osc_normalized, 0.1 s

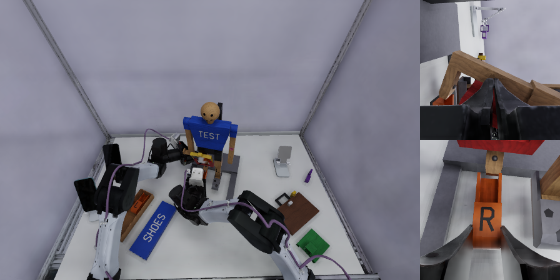R 393 20 57, 94 -21 -27, -20 -98 6, 31. L 508 23 128, 40 -91 -12, -2 -14 99, 0. Camera -79 -18 836, 69 -1 -72, -2 -100 0

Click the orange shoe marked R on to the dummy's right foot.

[-0.018, 0.004, 0.002, 0.008, 0.020, -0.001, 1.00, 0.000, -0.006, -0.002, -0.001, -0.007, -0.009, 1.00]
